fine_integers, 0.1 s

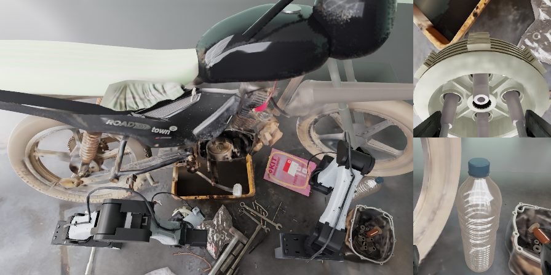R 305 -683 264, 4 -96 -28, -100 -4 2, 98. L 77 66 276, 43 0 -90, -64 -70 -31, 65. Camera -93 -13 1325, 48 0 -88, 5 -100 2
30541,-68258,26443,14575,-13718,10741,9751,7690,6602,27640,-26841,11191,-6061,6540

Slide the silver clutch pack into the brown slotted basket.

30532,-68266,26440,14573,-13718,10738,9778,12587,2004,36015,-28173,6739,-9880,2450
